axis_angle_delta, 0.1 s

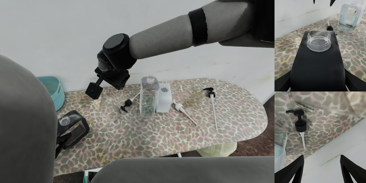R 463 139 146, 36 -6 -93, 56 81 16, 57. L 281 301 101, 77 -60 -23, -62 -78 -2, 50. Base. Camera 64 61 509, 70 -1 -72, -1 -100 0

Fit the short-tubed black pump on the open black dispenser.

right position: -0.8 -0.5 -0.9; rotation: -0.97 0.20 -0.11 2.7; gripper: 5.7
left position: -0.4 0.6 -0.2; rotation: 0.13 0.23 0.96 1.7; gripper: 4.0
base: 0.0 0.0 0.0
